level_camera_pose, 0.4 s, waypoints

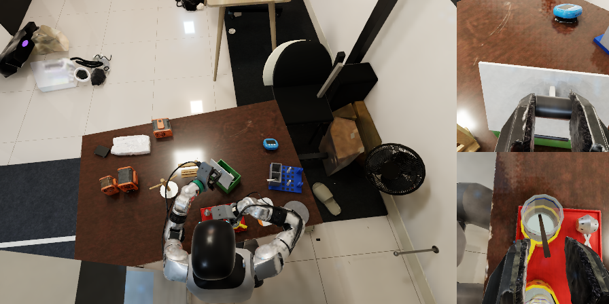R -52 1007 204, -70 69 -18, -20 6 98, 26. L -62 982 402, 62 41 67, 73 0 -68, 28. Camera 1135, -1 89 46, 100 1 0
R487752301430569482480506598026 L485746350562541567573500432028

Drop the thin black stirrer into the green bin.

R486754301433572483479504598022 L485746350562541567573500432022
